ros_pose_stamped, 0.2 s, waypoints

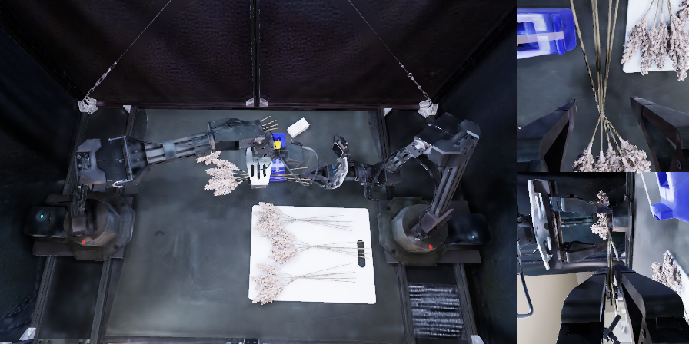R 136 -138 118, -4 100 2, -3 2 -100, 4. L 132 -7 127, -11 -6 -99, -99 -3 11, 54. Camera -168 -18 971, 34 1 -94, 2 -100 0
right_pose: {position: {x: 0.1361, y: -0.1376, z: 0.1176}, orientation: {x: -0.700, y: -0.001, z: 0.024, w: 0.714}}
right_gripper: {position: 0.0040}
left_pose: {position: {x: 0.1318, y: -0.0073, z: 0.1270}, orientation: {x: 0.717, y: -0.694, z: -0.018, w: 0.059}}
left_gripper: {position: 0.0542}

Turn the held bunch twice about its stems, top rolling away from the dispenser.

right_pose: {position: {x: 0.1356, y: -0.1379, z: 0.1175}, orientation: {x: -0.681, y: -0.152, z: -0.133, w: 0.703}}
right_gripper: {position: 0.0000}
left_pose: {position: {x: 0.1285, y: -0.0069, z: 0.1249}, orientation: {x: 0.719, y: -0.683, z: -0.038, w: 0.122}}
left_gripper: {position: 0.0551}
